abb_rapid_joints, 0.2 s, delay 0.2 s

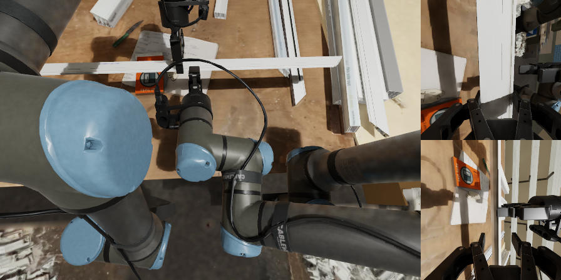R joints -7 -79 -136 -43 27 -14, 415 9 241, 91 0 -42, 42 1 91, 56. L joints -101 -116 -70 -117 85 81, 479 55 212, -55 -1 -84, -84 0 55, 63. Camera 82 0 728, 28 -5 -96, -6 -100 3
T_ROB_R: MoveAbsJ [-7.2,-78.7,-136.0,-43.4,26.5,-14.4], vmax, fine, tool0;
T_ROB_R: g_MoveTo 56.2;
T_ROB_L: MoveAbsJ [-100.9,-115.7,-69.7,-116.9,85.3,80.7], vmax, fine, tool0;
T_ROB_L: g_MoveTo 63.4;

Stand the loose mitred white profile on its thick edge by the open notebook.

T_ROB_R: MoveAbsJ [-10.1,-82.1,-136.0,-34.9,27.7,-20.2], vmax, fine, tool0;
T_ROB_R: g_MoveTo 44.1;
T_ROB_L: g_MoveTo 23.6;
